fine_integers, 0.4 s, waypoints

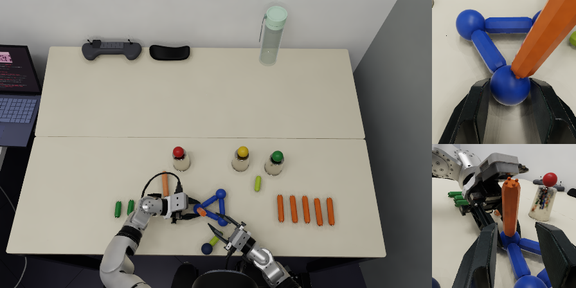R 233 6 75, 62 78 8, 76 -62 18, 33. L 282 61 20, 3 -87 -48, -100 -3 -1, 34. Camera 39 2 1020, 42 -1 -91, -4 -100 -1
23311,650,7547,-15783,-9428,-18603,3288,28197,6056,1968,15994,-15565,9519,3379

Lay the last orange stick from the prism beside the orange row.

25609,4160,8213,-15627,-9345,-18544,3306,28198,6056,1968,15995,-15564,9519,76
